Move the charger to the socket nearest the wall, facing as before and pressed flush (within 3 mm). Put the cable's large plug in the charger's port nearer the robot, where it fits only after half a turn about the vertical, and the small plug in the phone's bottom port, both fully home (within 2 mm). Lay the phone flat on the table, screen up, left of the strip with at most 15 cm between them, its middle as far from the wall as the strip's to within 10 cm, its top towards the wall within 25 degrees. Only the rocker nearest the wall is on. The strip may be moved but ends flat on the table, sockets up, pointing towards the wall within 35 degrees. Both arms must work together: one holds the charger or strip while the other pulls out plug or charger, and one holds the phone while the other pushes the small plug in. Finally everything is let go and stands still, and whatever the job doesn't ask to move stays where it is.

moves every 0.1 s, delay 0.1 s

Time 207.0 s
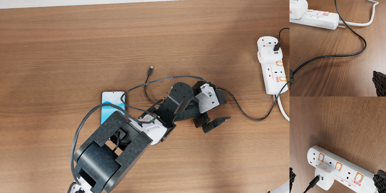C569 R638698364486590540521542412090 L562711325592533521524496403089

R479518530493511513500 L511492501502503497500
R479517527492511512500 L511492501502503497500
R481514524494510510500 L508493500502503498500
R481511520495508508500 L507494500502503498500
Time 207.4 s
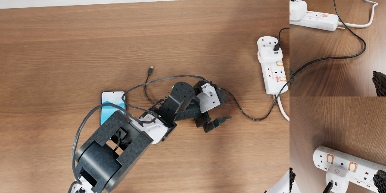C569 R632704371480592534509536407090 L562711325592533521523496403089

R481509513495507507500 L507494500502503498500
R483507511496505506500 L507494501502502498500
R485506509497504505500 L507494501502502498500
R487507508497503504500 L507494501502502498500
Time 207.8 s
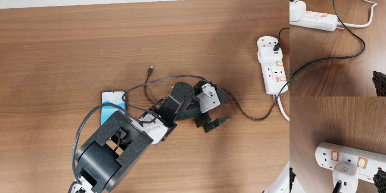C569 R627707374476592530502532405090 L563711325592533520522497403089

R488507506497503504500 L507494501502502498500
R488507507497503504500 L507494501502502498500
R487507506497502504500 L507494501502502498500
R487507506498502503500 L505495500
